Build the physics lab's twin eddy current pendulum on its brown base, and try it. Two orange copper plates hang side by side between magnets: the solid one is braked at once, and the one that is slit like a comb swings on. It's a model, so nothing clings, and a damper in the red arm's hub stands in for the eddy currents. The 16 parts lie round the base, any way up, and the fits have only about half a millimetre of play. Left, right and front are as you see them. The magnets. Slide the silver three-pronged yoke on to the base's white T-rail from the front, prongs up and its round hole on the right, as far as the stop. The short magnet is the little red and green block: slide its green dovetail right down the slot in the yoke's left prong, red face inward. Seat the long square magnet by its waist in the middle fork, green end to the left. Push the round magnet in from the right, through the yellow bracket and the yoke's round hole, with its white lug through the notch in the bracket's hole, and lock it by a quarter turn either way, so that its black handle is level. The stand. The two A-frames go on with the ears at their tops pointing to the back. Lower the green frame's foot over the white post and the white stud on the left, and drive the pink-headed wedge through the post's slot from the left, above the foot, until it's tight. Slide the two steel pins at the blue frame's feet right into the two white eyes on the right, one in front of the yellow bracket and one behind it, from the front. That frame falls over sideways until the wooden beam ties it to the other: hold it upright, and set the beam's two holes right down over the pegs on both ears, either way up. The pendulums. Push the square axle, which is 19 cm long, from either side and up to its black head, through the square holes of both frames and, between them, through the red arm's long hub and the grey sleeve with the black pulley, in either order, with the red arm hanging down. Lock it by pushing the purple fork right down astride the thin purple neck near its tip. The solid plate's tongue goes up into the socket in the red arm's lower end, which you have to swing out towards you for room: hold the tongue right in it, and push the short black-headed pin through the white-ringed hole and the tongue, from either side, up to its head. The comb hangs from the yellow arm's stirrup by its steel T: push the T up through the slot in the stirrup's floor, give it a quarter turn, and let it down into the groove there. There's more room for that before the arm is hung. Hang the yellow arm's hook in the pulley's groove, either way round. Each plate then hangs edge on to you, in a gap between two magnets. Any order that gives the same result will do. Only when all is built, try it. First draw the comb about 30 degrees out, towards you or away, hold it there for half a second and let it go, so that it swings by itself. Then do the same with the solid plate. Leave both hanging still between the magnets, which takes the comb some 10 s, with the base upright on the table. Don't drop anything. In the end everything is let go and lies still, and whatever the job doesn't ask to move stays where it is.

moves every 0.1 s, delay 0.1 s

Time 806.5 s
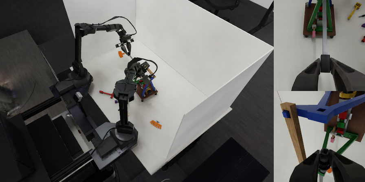C554 R512758474529583547425550457014 L486758521535572439414499450015

R502502504
R500501505
R499501503
R499500502
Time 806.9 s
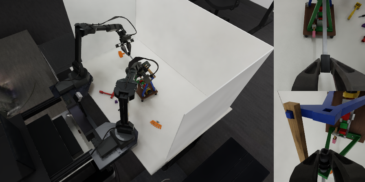C554 R514758475529584547425550457014 L486758521535572439414499450015

hold
hold
hold
hold
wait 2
